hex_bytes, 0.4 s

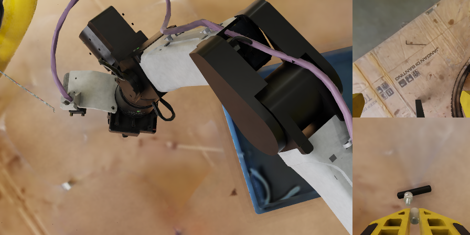R 186 1233 330, 0 100 0, 7 0 100, 8. L -507 632 274, 0 89 46, 100 -2 3, 94. Camera 1289, 20 95 25, 98 -21 0

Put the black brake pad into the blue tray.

7F07F58168087F8800FFF800800800800800800000
